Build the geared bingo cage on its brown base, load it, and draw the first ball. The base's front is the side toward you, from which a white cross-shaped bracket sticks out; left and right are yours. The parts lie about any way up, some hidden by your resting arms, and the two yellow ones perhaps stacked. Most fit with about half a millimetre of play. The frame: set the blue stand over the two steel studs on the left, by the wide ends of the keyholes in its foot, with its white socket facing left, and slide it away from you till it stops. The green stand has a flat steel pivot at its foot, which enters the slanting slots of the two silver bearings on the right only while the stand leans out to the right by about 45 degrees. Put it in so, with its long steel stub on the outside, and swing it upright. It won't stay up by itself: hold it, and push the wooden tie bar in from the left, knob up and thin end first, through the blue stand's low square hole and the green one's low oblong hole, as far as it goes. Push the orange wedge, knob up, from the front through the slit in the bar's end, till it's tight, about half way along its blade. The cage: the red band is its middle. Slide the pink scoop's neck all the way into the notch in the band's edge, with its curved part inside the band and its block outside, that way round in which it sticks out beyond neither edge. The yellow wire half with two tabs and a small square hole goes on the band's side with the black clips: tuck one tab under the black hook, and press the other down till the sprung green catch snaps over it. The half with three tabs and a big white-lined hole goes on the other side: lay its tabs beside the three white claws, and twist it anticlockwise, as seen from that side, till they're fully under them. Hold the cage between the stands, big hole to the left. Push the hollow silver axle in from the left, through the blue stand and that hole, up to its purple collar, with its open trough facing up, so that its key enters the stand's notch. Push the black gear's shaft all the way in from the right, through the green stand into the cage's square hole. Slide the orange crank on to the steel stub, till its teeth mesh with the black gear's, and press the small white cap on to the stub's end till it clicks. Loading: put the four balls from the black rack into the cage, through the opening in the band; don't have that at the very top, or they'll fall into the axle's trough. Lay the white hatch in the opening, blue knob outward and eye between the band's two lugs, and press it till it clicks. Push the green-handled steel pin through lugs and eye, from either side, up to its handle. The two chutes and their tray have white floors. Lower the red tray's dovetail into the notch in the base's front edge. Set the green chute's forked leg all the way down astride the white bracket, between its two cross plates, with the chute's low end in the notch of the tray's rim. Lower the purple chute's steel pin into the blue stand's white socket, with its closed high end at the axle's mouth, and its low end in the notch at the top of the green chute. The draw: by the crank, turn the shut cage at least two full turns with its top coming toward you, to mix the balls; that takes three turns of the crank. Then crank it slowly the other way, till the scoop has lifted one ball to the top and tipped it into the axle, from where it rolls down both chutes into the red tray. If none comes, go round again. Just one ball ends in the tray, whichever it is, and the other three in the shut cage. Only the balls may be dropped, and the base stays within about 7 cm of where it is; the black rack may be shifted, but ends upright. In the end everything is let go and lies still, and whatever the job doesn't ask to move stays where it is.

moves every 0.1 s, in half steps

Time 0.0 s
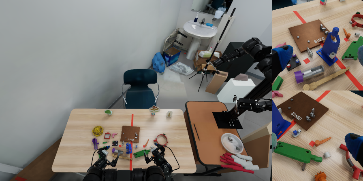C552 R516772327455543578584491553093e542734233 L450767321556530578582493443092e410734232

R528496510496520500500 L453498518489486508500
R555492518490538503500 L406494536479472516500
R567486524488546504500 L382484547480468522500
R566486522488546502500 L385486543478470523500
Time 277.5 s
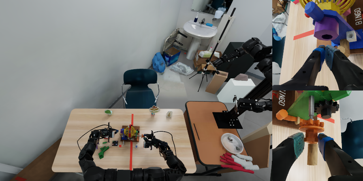C552 R505787353433547557505426567017e555737278 L452787365582546535500560420000e409737300

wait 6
R496502497
R494504497502500499490
R493504499
R494502501
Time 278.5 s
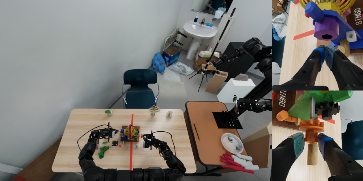C552 R504788353433547557504426567017e555737278 L452787365582546535500560420000e409737300

R494502501
R496502500
R495500498
R496500500
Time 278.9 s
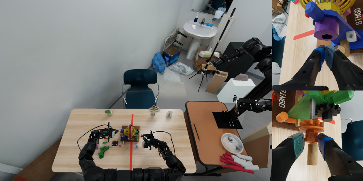C552 R504788353433547557504426567017e554737278 L452787365582546535500560420000e409737300

hold
hold
hold
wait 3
R497500499500500500508
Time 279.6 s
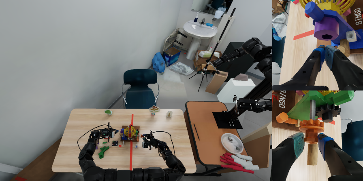C552 R503788354433547557505426567017e554738278 L452787365582546535500560420000e409737300

R495500498
R488500499
R485500501
R487500500
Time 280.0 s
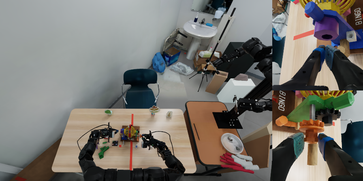C552 R501788354433547558505425566017e554738279 L452787365582546535500560420000e409737300

R488500499
R487500500
R488500499
R488500499
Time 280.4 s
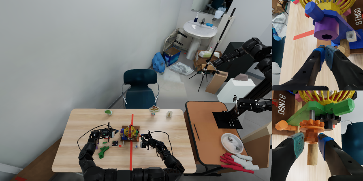C552 R499788354433547558505425566017e553739279 L452787365582546535500560420000e409737300

R487500500
R487500500
R487500500
R484500499
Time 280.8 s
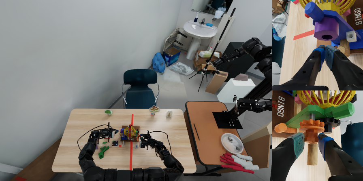C552 R498788354433547558505425566017e552739279 L452787365582546535500560420000e409737300

R500500500
R500500500
R504498503
R502498504
